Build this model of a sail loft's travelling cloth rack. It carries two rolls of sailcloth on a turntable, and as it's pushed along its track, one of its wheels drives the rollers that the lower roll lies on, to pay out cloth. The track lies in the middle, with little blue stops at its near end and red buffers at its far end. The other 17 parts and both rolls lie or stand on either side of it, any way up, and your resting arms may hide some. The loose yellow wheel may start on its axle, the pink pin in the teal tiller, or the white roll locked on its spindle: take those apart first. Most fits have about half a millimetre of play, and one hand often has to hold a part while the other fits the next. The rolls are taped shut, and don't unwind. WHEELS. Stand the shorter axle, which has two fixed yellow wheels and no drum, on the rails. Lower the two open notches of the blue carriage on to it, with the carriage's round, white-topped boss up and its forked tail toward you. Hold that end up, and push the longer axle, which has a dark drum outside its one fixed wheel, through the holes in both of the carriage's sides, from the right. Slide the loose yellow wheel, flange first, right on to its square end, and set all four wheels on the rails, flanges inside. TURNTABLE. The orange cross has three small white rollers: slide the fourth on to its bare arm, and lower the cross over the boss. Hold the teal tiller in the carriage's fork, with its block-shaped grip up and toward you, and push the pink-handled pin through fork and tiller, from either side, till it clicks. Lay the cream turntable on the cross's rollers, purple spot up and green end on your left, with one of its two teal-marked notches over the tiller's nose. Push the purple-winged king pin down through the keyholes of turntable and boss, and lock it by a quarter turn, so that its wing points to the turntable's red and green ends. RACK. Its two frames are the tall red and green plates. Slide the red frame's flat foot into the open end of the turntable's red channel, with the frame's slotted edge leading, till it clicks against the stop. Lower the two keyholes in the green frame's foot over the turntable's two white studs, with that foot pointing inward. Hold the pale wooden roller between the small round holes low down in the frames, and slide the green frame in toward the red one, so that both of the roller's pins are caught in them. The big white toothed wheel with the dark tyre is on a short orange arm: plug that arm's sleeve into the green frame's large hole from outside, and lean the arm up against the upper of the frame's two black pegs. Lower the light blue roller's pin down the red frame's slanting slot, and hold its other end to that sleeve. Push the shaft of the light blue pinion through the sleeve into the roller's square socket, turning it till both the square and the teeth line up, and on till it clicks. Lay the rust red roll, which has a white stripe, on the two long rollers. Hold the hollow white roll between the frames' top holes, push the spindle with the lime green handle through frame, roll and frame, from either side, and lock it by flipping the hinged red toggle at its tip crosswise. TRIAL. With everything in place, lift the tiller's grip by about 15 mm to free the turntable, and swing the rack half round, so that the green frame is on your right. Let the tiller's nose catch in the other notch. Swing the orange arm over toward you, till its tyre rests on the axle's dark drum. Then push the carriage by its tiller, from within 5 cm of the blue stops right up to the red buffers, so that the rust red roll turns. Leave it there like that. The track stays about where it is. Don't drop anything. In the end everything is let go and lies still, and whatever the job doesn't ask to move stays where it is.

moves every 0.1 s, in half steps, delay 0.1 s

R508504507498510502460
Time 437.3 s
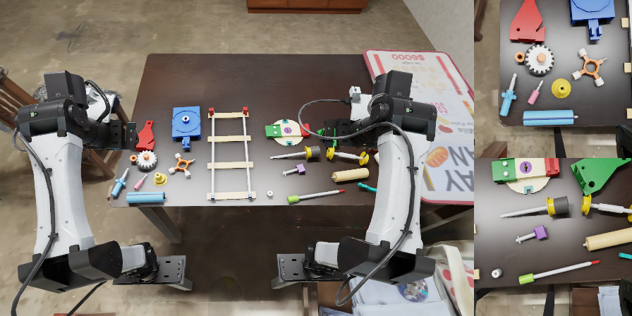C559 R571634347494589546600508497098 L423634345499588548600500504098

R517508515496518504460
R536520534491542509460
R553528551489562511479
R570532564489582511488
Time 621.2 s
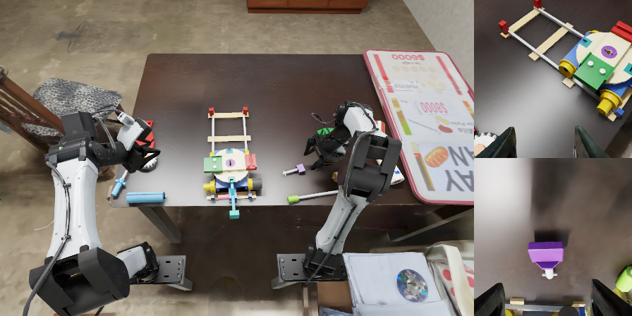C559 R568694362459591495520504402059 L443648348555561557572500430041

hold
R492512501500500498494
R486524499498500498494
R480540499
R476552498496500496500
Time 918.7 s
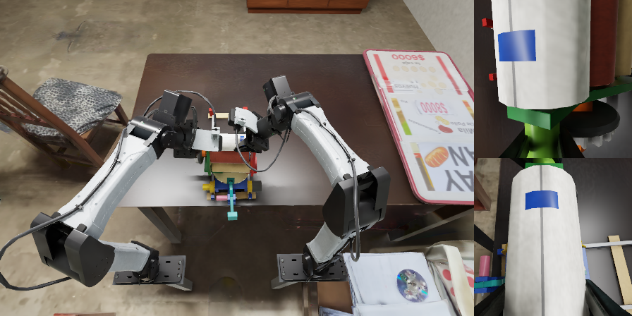C559 R500653355430572500501501600050 L475653356531582548499551414019

L500500504
L500500504
L500500504
L500500504
R500502500500500500525 L500500504
R498500502500500502525 L500500504
R498498502500500502522 L500500504
R498490504 L500500504
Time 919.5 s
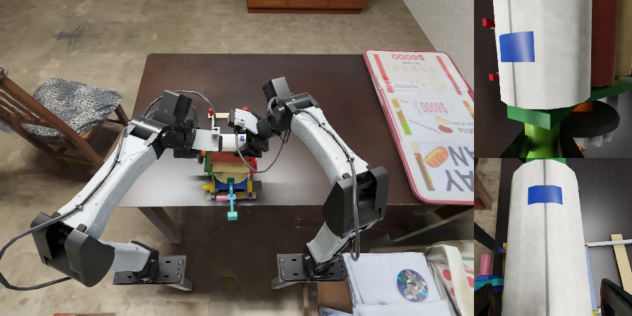C559 R500655354431572499501503600073 L475653356531582548499551414019

R498484504 L500500504
R498484504 L500500504
R498484504 L500500504
R498484504 L500500504
R508474501 L500500504
R516464501 L500500504
R528452500 L500500504
R534440496 L500500504
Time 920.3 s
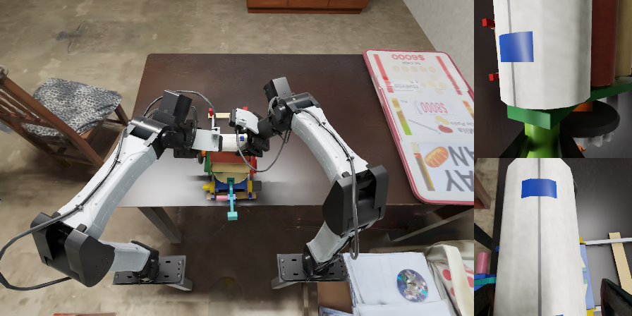C559 R502653356431572501502500600073 L475653356531582548499551414019

R537438488498502506500 L500500504
R537440482495504510500 L500500504
R543430477489510523500 L500500504
R549412477488514535500 L500500504
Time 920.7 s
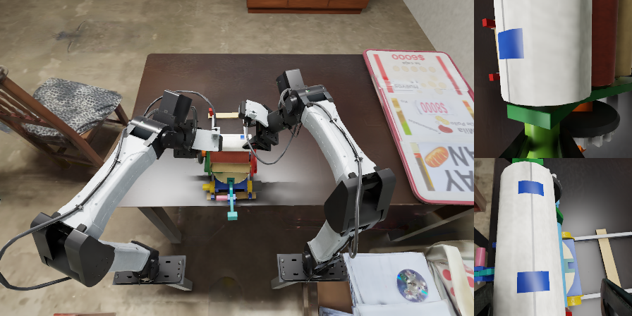C559 R508648358428570503505501600073 L475653356531582548499551414019

R558384472491520549500 L500500504
R564362466494524561500 L500500504
R558388468498520558500 L500500504
R548428473497516554500 L500500504
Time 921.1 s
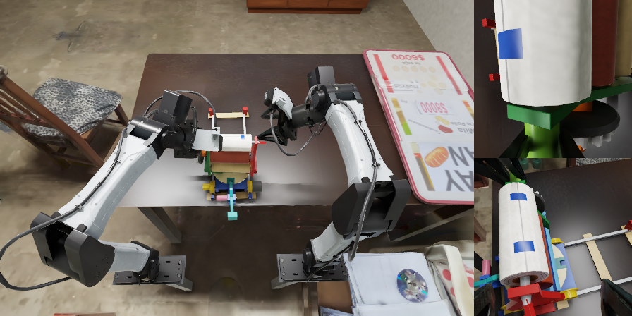C559 R521634359416552514519504598073 L475653356531582548499551414019

R527506484497508540500 L500500504
R518556501502504528500 L500500504
R510566505509500517500 L500500504
R511556509517500511500 L500500504
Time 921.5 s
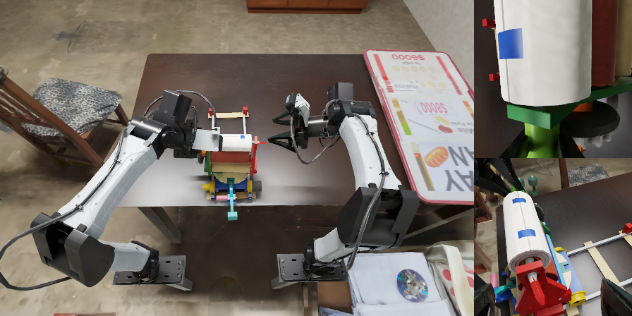C559 R526644357410540516523514596073 L475653356531582548499551414019

R506530508521500509500 L498500504
R504518504520500507500 L498500504
R500498502516498505500 L500500504
R500482500514498505500 L500500504
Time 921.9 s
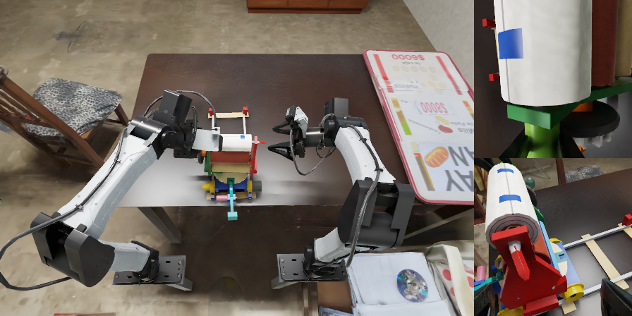C559 R527652359409537518523510597073 L475653356531582548499551414019

R500474498512498505500 L498500504
R500476496508498503500 L498500504
R500478494506500504500 L498500504
R497478492504500504500 L498500504
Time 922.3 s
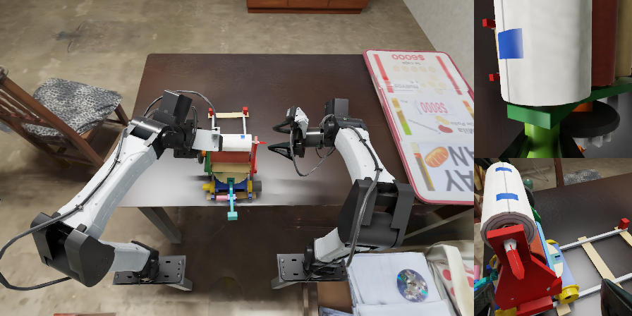C559 R527652359409536519523507597073 L475653356531582549499551414019

R499480492 L498500504
R500484494 L498500504
R500490496 L500500504
L498500504
